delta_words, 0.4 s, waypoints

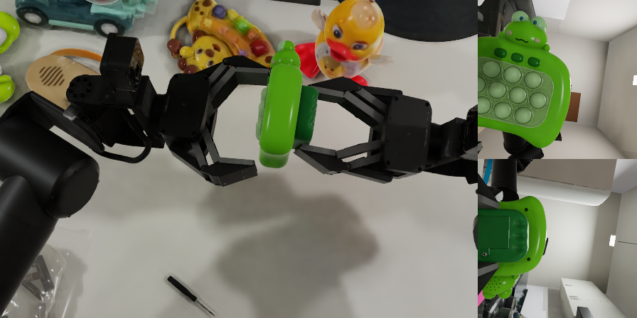R 74 687 253, -98 -17 13, 16 -13 98, 56. L 40 716 262, 98 -17 -14, -16 -13 -98, 107. Camera 954, 0 96 29, 100 0 0

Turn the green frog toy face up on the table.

R right 0 close 14 L right 13 up 3 near 2 tipaway 0
